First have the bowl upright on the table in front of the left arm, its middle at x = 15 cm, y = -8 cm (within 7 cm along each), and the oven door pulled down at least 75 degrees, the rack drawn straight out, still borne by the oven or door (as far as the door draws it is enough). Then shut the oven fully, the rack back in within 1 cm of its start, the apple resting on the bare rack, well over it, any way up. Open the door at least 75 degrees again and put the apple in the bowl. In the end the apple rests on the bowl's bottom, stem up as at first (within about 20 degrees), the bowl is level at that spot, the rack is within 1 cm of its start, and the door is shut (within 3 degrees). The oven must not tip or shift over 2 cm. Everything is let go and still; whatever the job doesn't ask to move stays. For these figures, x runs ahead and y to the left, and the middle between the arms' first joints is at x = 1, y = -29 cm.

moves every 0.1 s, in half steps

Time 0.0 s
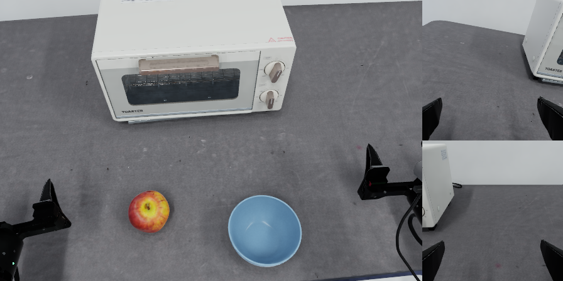C555 R577620331493515599600501507092 L425625314488522597597484516091

L516498500496506502460
L532494499492514503460
L555486498483522506471
L569470497483526510491
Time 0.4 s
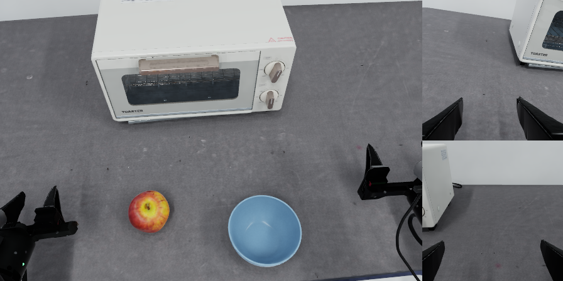C555 R577620331493515599600501507092 L433627314499531595599486506051

L575464498483530510500
L573470498481528510500
L574472500481530510500
L574472500481530508500
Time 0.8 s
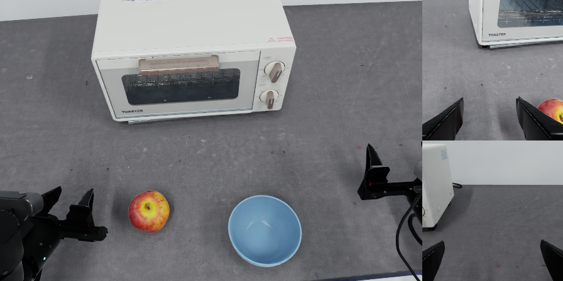C555 R577620331493515599600501507092 L449625313516546587599493485051

L576474500479530508500
L578476500479530506500
L578480502481530506500
L580480502481530506500
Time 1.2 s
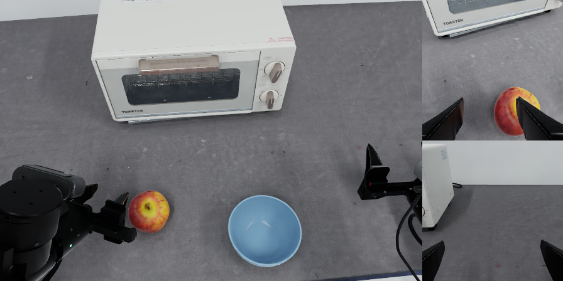C555 R577620331493515599600501507092 L463624312530560574594496466051

L584482501479532506500
L584484501479532506500
L585488499479534506500
L584488501479534504500
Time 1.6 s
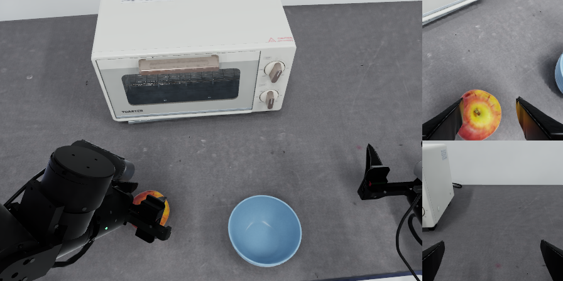C555 R577620331493515599600501507092 L478624312540572557586494449051

L586492501479534506500
L589494499479534506500
L587496499477536506500
L587498499477536506500
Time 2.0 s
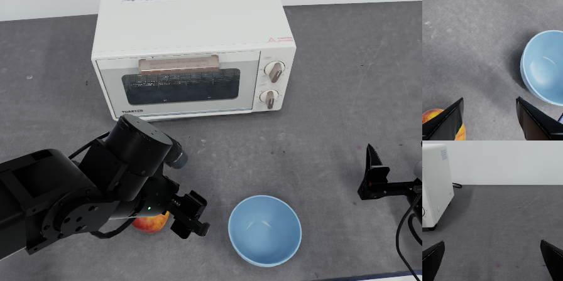C555 R577620331493515599600501507092 L491626311545581538575489435051

L583500499479534506500
L581504496479534504500
L562500498486526503500
L546496499490518501500
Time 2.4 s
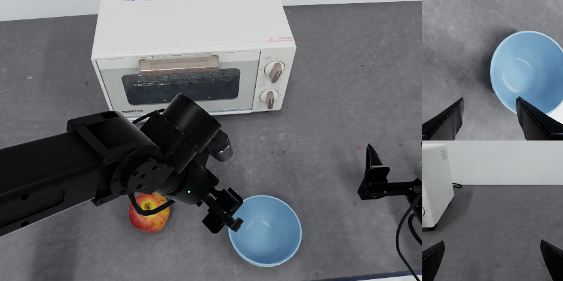C555 R577620331493515599600501507092 L505628311546587517561482423051

L526492503496510500500
L516492504
L510490505
L511488507
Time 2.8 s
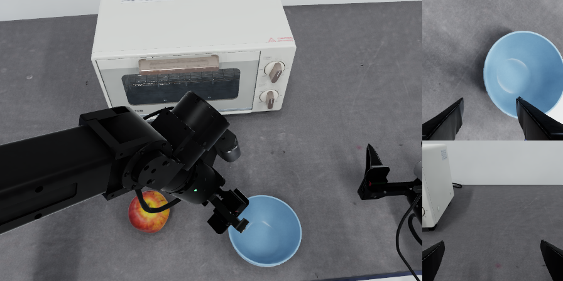C555 R577620331493515599600501507092 L507629310546588514559481422051

L512488505
L510488505
L509490507
L510490505
L512490505
L510490505
L509490507
L509490507
L510490505
L512490505
L512490505
L509490507
L509490507
L510490505
L510488505
L510490505
L510490505
L512490505
L510490505
L509490507
L509490507
L513506511
L516524518
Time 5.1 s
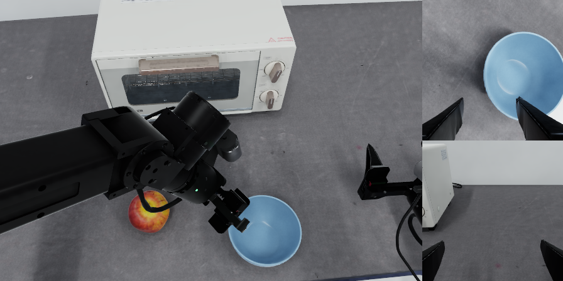C555 R577620331493515599600501507092 L507630311546588514559481422051

L524542521
L530548523
L534542520
L534534518
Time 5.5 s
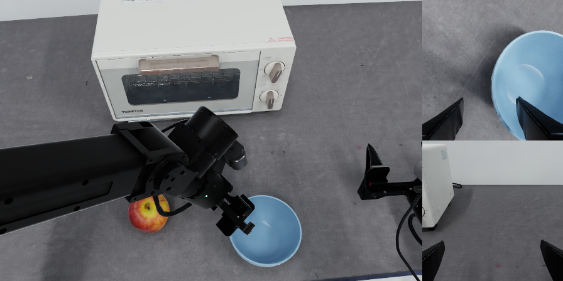C555 R577620331493515599600501507092 L510639313546588513559481422051

L529522513
L523516512
L517508512500500498460
L513504509500500498460
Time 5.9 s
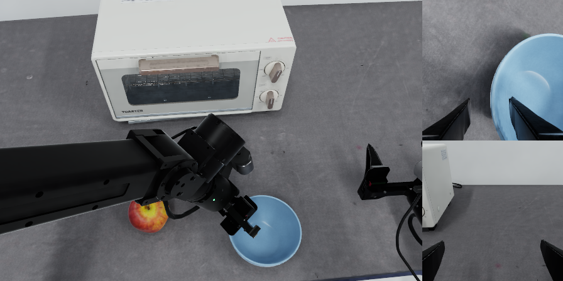C555 R577620331493515599600501507092 L513644314546588513558481421037

L513498509502500498462
L511494509502500498482
L509496507500500498495
L507496507500500500495
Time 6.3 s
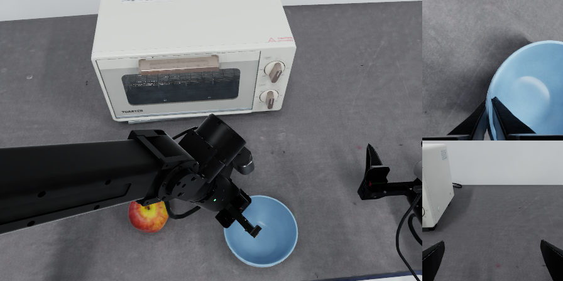C555 R577620331493515599600501507092 L513644314547587513558481421005

L507496507500500500495
L507496507
L507496509
L507496507
L507496507
L505496507
L505496507
L506496505
L506496505
L506496505
L506496505
L505496507
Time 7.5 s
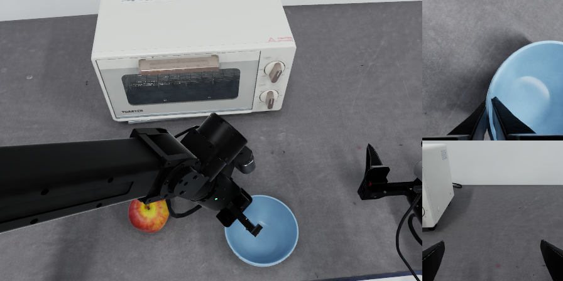C555 R577620331493515599600501507092 L514644314546588513558481421005

L505496507
L504496502
L504498502
L504496502
L504496502
L504498502
L504498504
L504496504
L504496502
L504474502
L504450502
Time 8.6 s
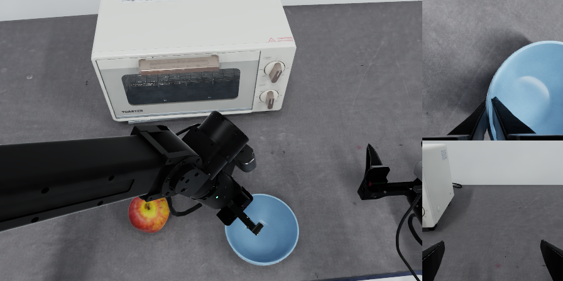C555 R577620331493515599600501507092 L514642314546588513558481421005

L498418502502498496495
L490402499502496498495
L461410488500486500495
L436426481498478500495
